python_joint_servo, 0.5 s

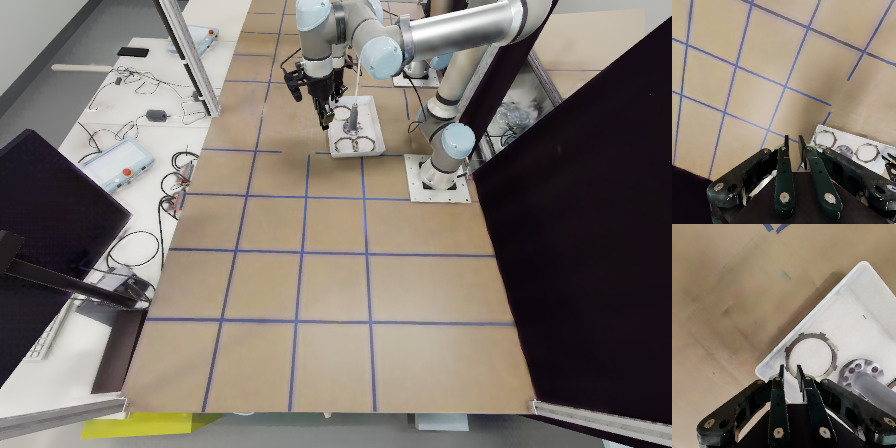R joints 111 -72 114 -132 -89 -209, 441 -55 59, -1 2 -100, -77 63 2, 22. L joints -72 -88 -95 -90 93 -5, 478 411 318, -8 3 -100, 39 -92 -6, 18. Camera 454 1085 914, -2 -47 -88, -100 -1 3
right.servo_j([1.944, -1.251, 1.989, -2.310, -1.560, -3.649])
right.gripper.move(0.022)
left.servo_j([-1.250, -1.540, -1.650, -1.573, 1.628, -0.080])
left.gripper.move(0.018)

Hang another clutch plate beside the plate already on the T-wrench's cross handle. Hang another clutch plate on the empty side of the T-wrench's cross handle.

right.servo_j([1.948, -1.223, 1.995, -2.342, -1.567, -3.648])
right.gripper.move(0.023)
